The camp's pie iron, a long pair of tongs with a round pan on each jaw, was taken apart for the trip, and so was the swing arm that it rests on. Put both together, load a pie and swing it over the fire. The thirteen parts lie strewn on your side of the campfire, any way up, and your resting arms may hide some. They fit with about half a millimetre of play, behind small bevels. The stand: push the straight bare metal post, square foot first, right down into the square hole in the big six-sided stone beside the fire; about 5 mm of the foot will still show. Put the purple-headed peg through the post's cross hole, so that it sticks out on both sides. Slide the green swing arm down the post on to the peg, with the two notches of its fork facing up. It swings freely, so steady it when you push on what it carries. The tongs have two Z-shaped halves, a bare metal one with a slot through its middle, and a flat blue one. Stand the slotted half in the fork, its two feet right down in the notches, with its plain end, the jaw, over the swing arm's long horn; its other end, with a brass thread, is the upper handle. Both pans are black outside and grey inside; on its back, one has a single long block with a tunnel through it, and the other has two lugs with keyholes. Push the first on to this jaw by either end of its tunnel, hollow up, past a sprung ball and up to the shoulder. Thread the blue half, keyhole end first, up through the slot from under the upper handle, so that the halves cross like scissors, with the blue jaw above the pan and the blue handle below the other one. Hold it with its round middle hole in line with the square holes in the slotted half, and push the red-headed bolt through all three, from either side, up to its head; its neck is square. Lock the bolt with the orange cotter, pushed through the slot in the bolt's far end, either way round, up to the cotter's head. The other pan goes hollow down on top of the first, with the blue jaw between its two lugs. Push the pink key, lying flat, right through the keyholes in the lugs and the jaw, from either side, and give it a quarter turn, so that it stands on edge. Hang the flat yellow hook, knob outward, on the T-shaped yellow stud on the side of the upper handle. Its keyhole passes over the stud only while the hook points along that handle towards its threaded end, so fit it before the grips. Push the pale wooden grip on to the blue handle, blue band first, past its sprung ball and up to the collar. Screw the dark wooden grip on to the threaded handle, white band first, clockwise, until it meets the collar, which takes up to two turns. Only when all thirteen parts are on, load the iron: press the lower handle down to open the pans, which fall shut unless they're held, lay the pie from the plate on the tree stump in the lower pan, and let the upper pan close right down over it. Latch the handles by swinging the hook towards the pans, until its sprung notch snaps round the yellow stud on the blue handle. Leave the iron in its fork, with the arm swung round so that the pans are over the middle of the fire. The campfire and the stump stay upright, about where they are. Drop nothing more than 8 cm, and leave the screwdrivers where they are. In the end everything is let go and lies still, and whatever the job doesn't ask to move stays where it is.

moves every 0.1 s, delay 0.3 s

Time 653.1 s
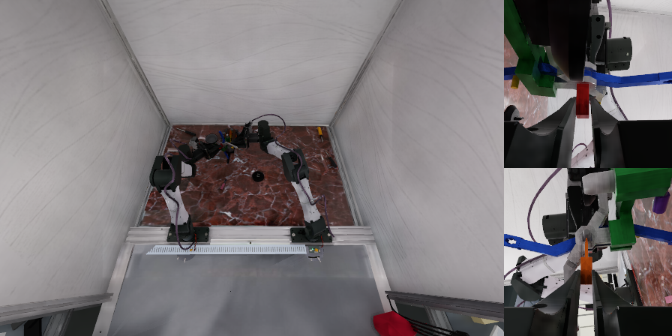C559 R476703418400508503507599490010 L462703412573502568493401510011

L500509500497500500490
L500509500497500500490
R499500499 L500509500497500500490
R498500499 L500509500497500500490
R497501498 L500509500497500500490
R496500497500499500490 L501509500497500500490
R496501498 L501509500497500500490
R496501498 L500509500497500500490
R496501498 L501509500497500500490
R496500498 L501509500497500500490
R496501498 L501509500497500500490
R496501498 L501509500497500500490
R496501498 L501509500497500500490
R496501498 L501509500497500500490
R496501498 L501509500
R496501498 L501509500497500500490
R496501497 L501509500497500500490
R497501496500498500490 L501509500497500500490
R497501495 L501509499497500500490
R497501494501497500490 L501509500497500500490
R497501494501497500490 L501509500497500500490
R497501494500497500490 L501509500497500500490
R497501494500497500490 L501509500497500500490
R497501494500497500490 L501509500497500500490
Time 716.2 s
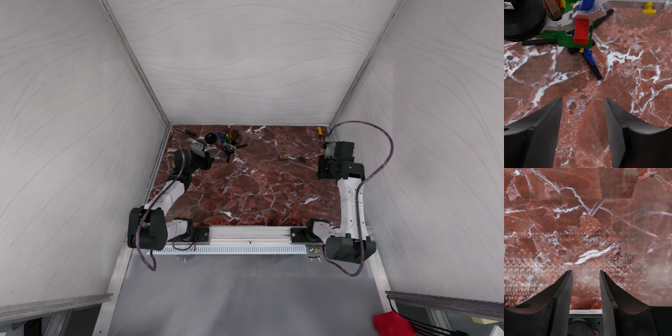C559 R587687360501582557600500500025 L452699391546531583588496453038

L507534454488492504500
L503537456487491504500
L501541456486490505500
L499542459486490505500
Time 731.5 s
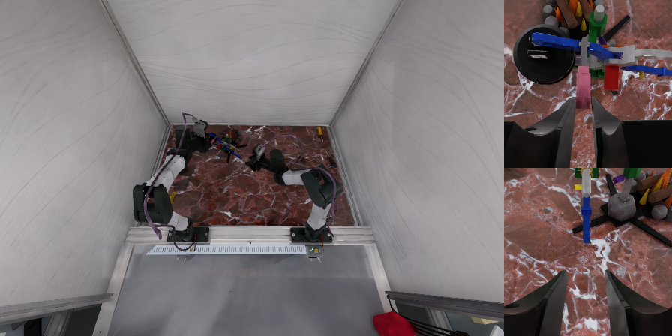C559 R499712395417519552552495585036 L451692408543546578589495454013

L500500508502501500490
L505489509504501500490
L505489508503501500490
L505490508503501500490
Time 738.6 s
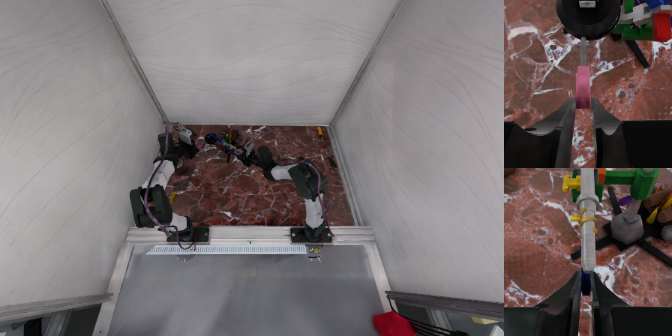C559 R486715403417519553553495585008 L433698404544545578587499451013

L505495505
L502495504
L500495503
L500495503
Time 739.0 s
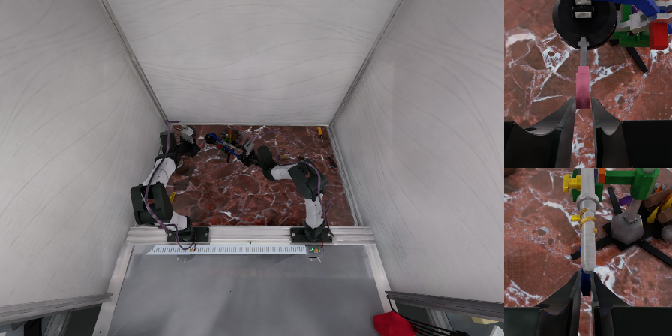C559 R486715403417519553553495585008 L435698406546545577586499449013

L500495503
L500495503
L500496502
L501498501
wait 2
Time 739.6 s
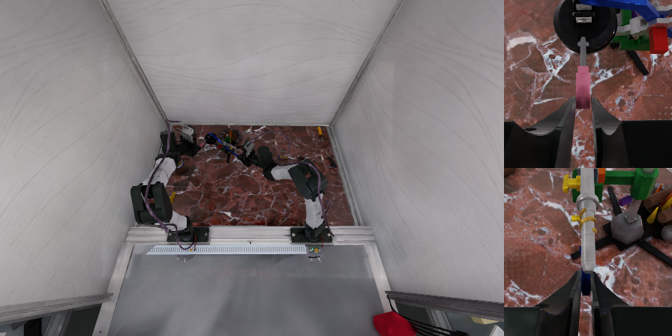C559 R486715403417519553553495585008 L435697407546544577586500449013

hold
hold
hold
R503492501500498498493
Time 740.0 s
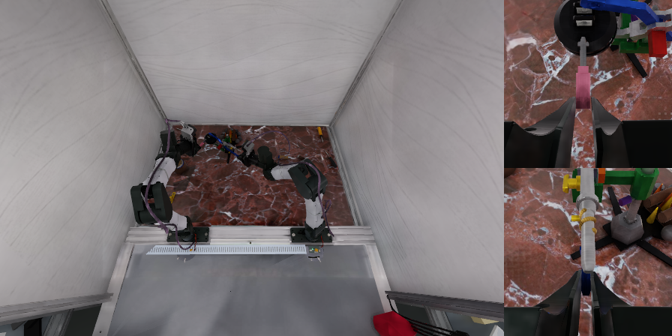C559 R486715403417519553553495585008 L436697407546544578586499450013

R506484501500497495493
R506482500498496493493
R503480499497496492493
R499482497495497492493
R497484496494499491493
R496487496493500491493
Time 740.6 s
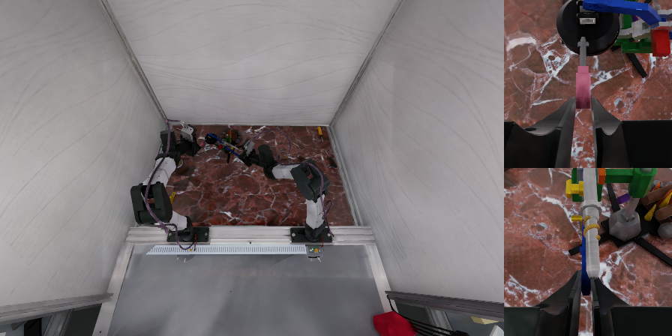C559 R487714403418523552552493585008 L436697407546544578587499450013

R498491498492501491493
R498493497494501493493
R498495497496501495493
R499497497498501497493
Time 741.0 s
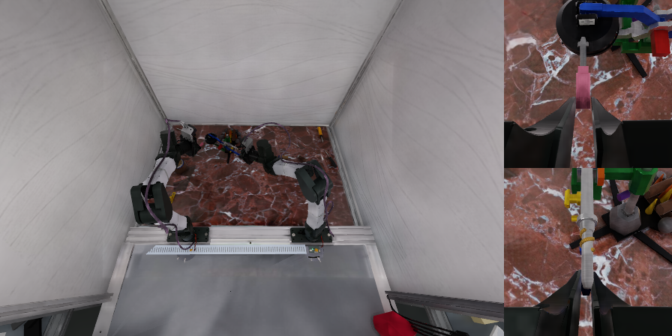C559 R488711403419532549551494586008 L436697407546544578587499450013

R498498498498501497493
R498498498
R498498498
R498498498
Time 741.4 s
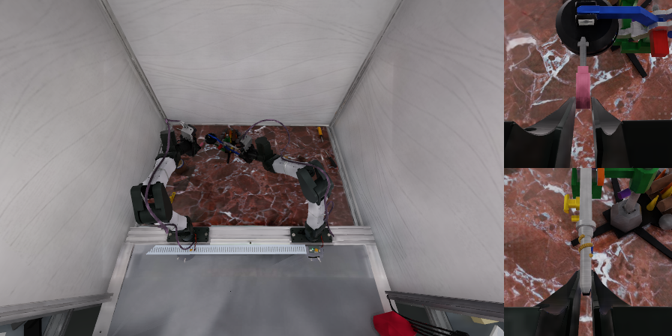C559 R488710403420536549551495586008 L436697407546544578587499450013

R499499498
hold
hold
hold
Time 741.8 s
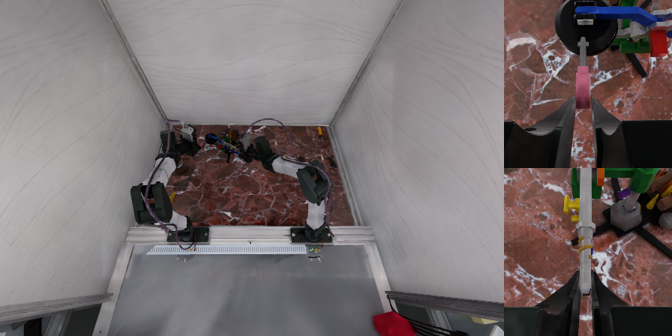C559 R487709403422538549551495586008 L436697407546544578587499450013

hold
L502501502
L504501504499500500490
L505501506499501500490
L504499506
L502497503
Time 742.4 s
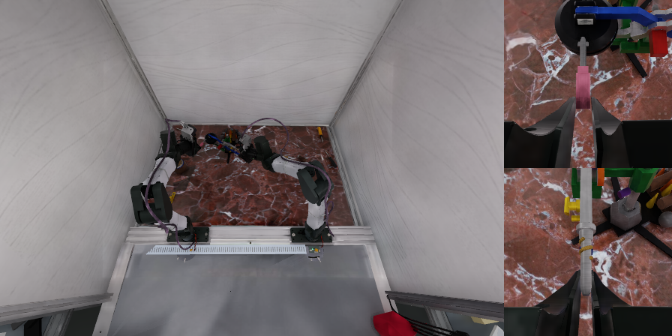C559 R487709402422539549552495586008 L436697407546544577586499450013

L501497501
L501498500
L501498500
L501498500
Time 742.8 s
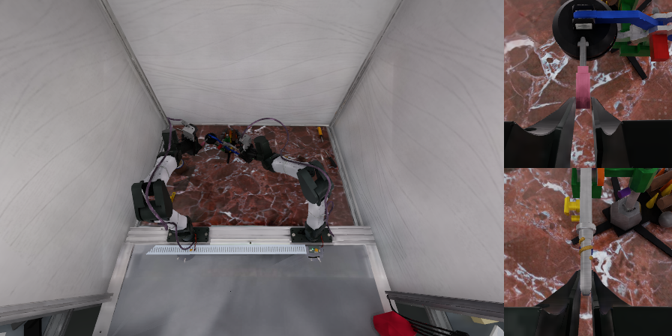C559 R487709402422539549552495586008 L437698409546545577586499449013

hold
hold
hold
hold
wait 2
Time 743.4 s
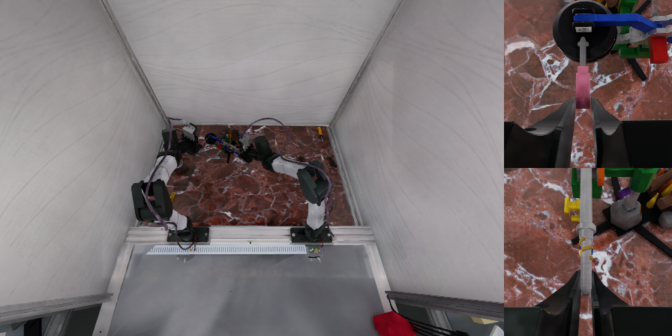C559 R487709402422539549552495586008 L437697409546544577586499449013

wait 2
L501498502
L503497505502499500490
L504496507
L504498508503499500490
L503498510504499499490
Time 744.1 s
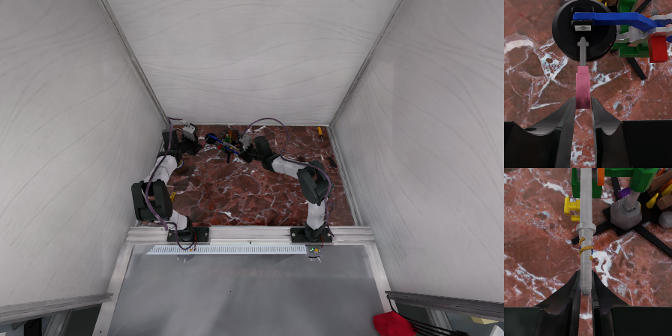C559 R487709402422539549552495586008 L437697409546545577586498449013

L503500511502499499490
L503503510500499500490
L504504508498500500490
L503502509
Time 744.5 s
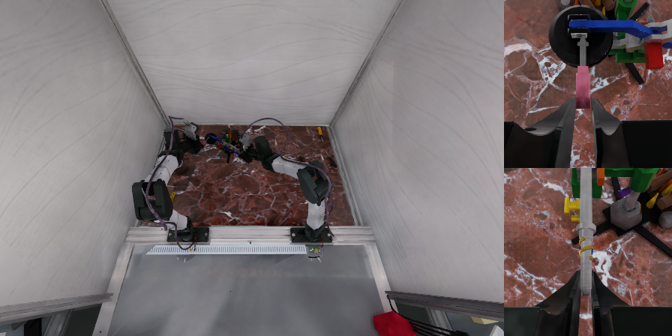C559 R487709402422539549552495586008 L439697410546544577586498449013

L504501510
L505501509
L505501508
L505500509499501500490
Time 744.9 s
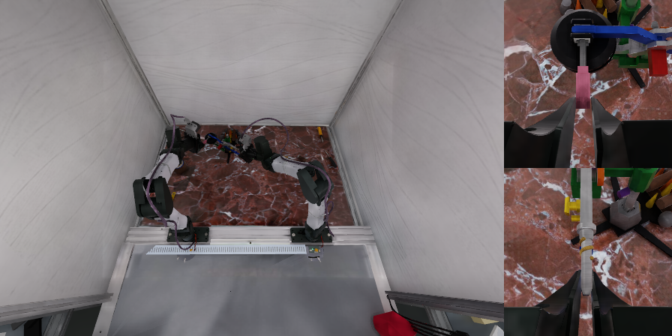C559 R487709403422539549552495585008 L440697412546545577587498450013

L505500509
L504501508
L504501507
L503501506
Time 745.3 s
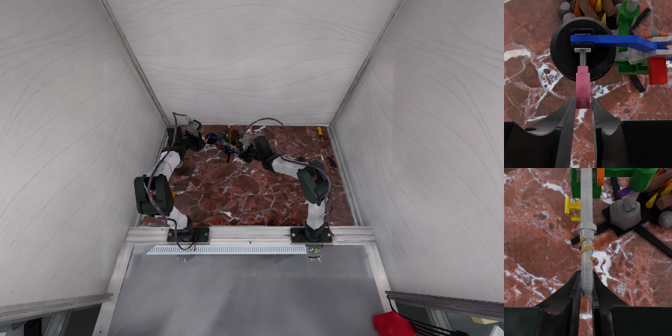C559 R487709403422539549552495585008 L441697414546546576586497449013

L503501507
L502500506501500500490
L502498506502500501490
L501499505
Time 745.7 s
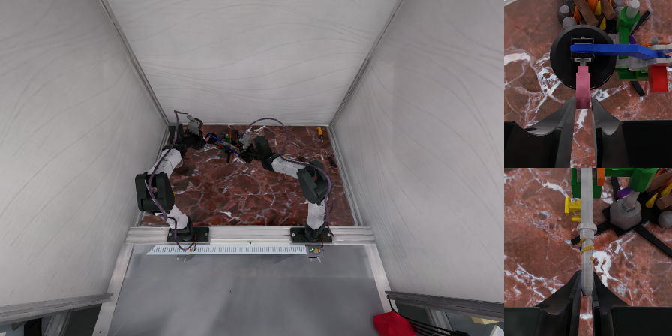C559 R487709402422539549552495585008 L442697416546546576586497449013

L501499505
L500499504
L500499504
L500499504
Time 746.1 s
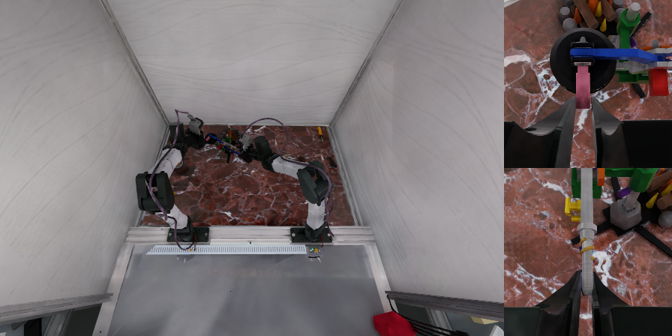C559 R487709402422539549552495585008 L442697417546546576586497449013

L500499504
L500499503
L500499502
L499499502
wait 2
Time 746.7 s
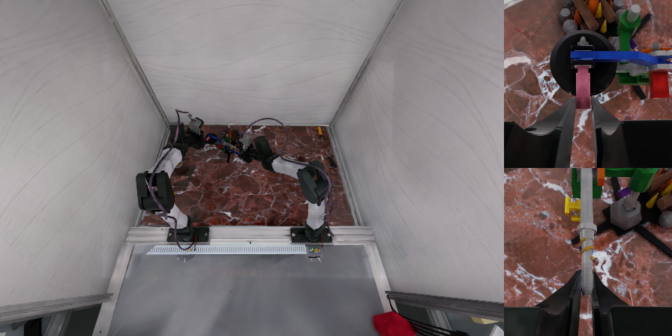C559 R487709402422539549552495586008 L443697417546546576586498449013

hold
L500500499505500506490
L501501496509500512490
L500502495510500514490
L500502493511499518490
L500502494512498520490
L500502493513497523490
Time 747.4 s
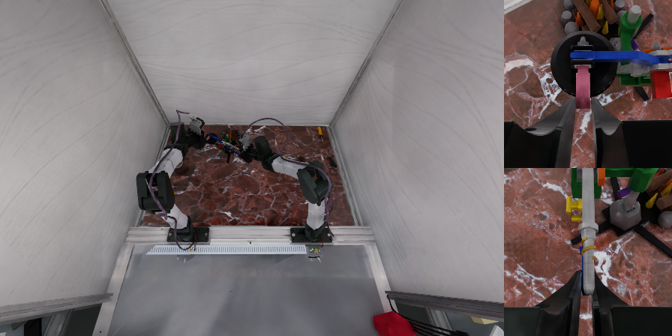C559 R487709403422539549552495585008 L443697418545545577586503449013

L500502493513497524490
L500503493513497524490
L500503493513497524490
L500503493513497524490
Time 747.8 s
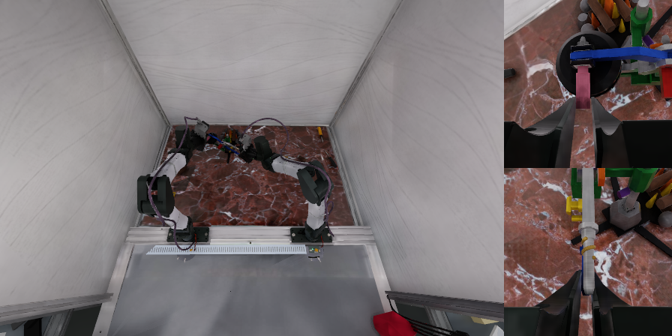C559 R487709403422539549552495585008 L443697417536543583584523452013

L499503493513497524490
L499506493510498521490
L499508494508499518490
L499511494506499516490
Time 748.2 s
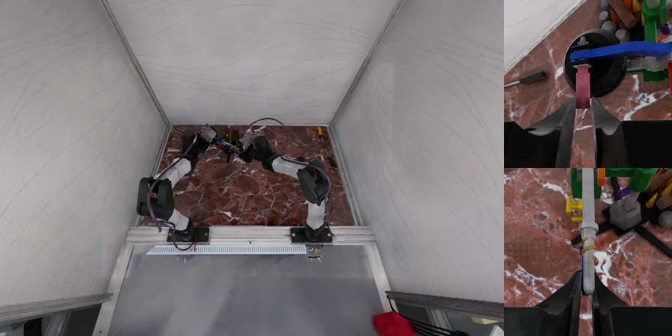C559 R487709403422539549552495585008 L444697417524538589578547459013

L499512494504499514490
L499512494506499516490
L499513494507498519490
L499513494509498522490
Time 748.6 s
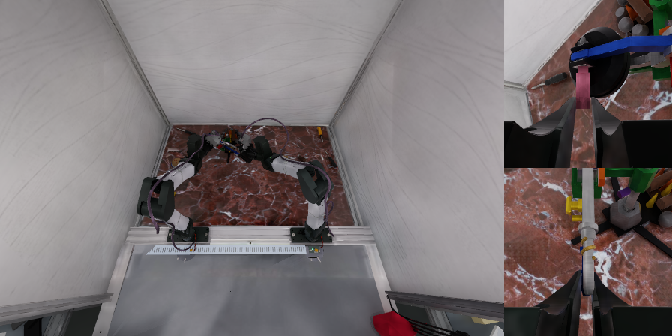C559 R487709403422539549552495585008 L444698417517532593569563465013

L499513494510498524490
L499512494510498524490
L499512493510498525490
L499512493509498525490
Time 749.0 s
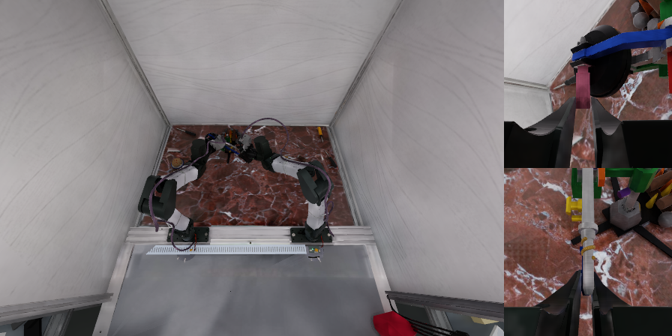C559 R487709403422539549552495585008 L445698417511525596558577473013

L499512493509498525490
L499512493509498525490
L499511493509497525490
L499511493509498525490
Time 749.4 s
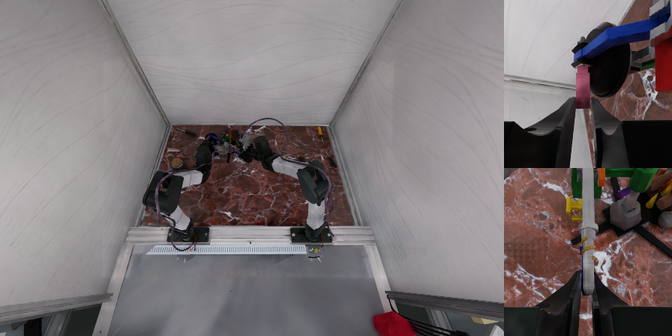C559 R487709403422539549552495585008 L445699416504514599541590486013

L498511493509498525490
L498510493509498525490
L498510494509498525490
L499507496505498518490
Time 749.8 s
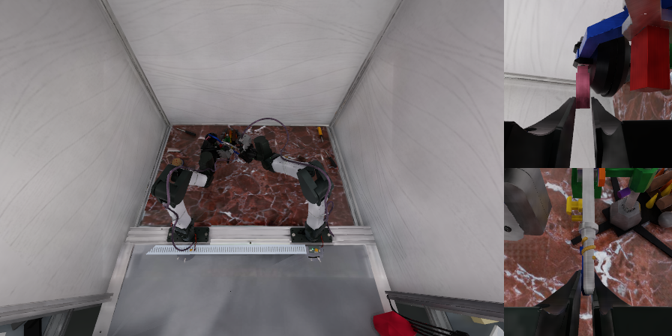C559 R487709402422539549552495585008 L445700416500501600520598499013

L500504497502499511490
L501502500499500505490
L501501501
hold
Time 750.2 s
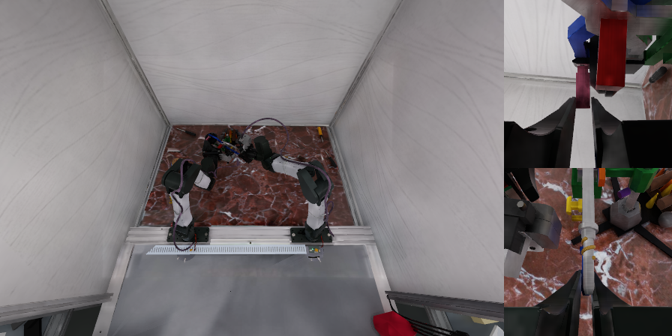C559 R487709402422539549552495585008 L445700417499489599502599511013

hold
hold
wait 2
L501502500
hold
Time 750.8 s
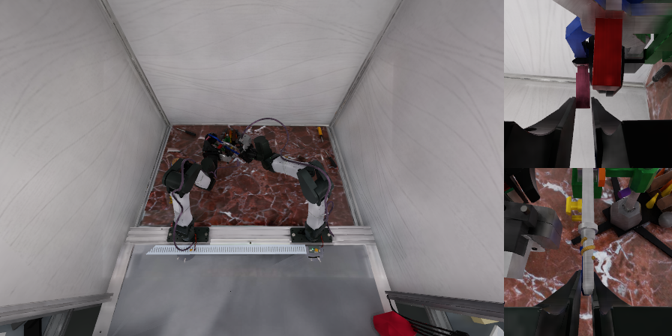C559 R487709402422539549552495586008 L445700417499489599500599511013

L501502500
hold
hold
hold
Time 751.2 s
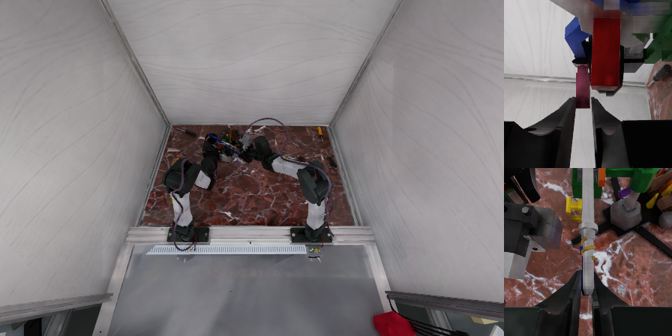C559 R487709402422539549552495586008 L445700417499489599499599511013

hold
hold
hold
hold
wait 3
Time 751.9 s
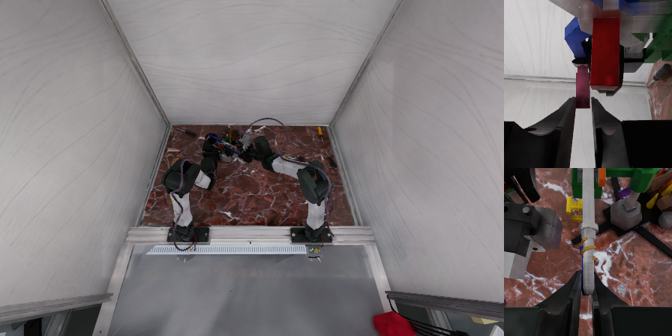C559 R487709402422539549552495586008 L445700417499490600498599510013

hold
L500498500500500501516
L500495499500500502516
L500495499500500502515
L498490498503498501500
L498492499503499499500
L498495499504499498500
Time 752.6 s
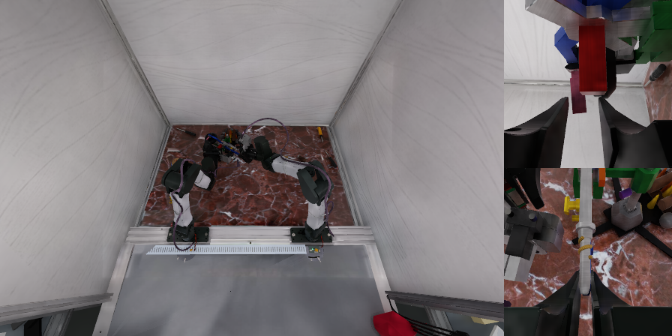C559 R487709402422539549551495586008 L446702417500493600497600507027

L498494499504499498500
L498494499504499498500
L498494499504499498500
L498494499504499498500
L498494499504499498500
L498494499504499498500
L498495499504499498500
L498496499503498498500
L498499499
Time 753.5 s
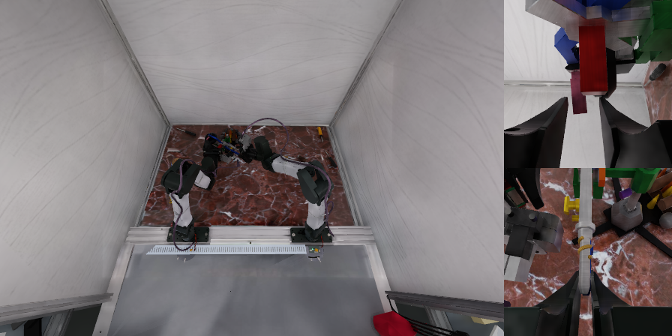C559 R487709402422539549551495586008 L446702417500493600497600507028

L497501500
L498501500
L498501500
L498501500
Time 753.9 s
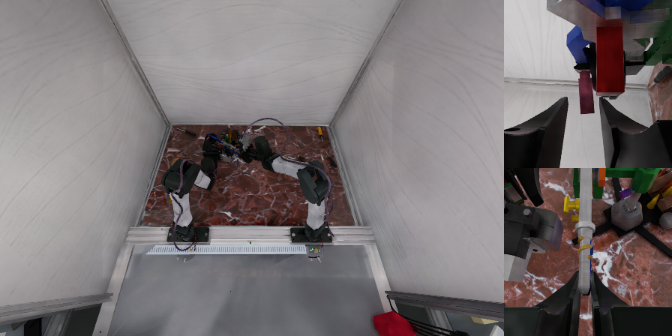C559 R487709402422539549551495586008 L446700417500490600498599510028

hold
hold
L499501492498500501500
L499500484497500501500
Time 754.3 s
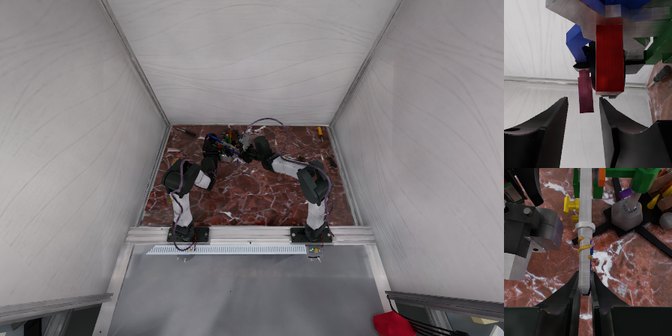C559 R487709402422539549551495586008 L445700417500490599498599510028

L499497479497500503500
L498493475497500504500
L497486476499500503500
L496486477499499503500
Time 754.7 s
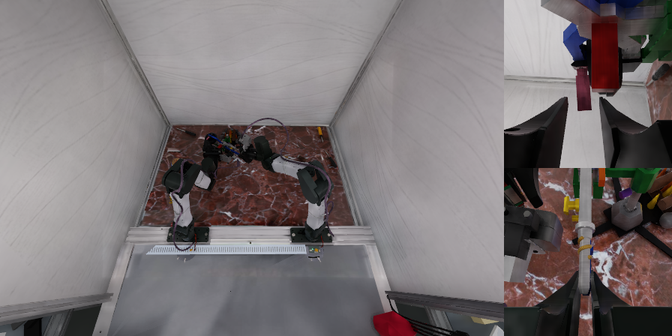C559 R487709402422539549551495586008 L446701415499491600498600509028

L496492482498499503500
L496496484497499504500
L496498486497499504500
L496498485497500504500
